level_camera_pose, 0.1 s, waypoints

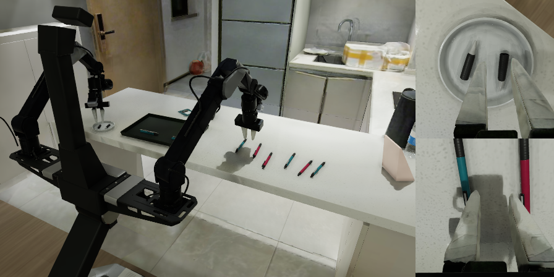R 176 602 1115, 12 96 25, 86 3 -50, 26. L -530 611 1323, 5 95 -32, -99 0 -16, 22. Camera 662, 0 48 88, 100 0 0
R544651529512596525586503450026 L367653581505595468401500484022

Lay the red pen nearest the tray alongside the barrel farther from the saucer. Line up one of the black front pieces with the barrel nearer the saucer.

R550652527511596525590501456026 L367652581504595470401500488024
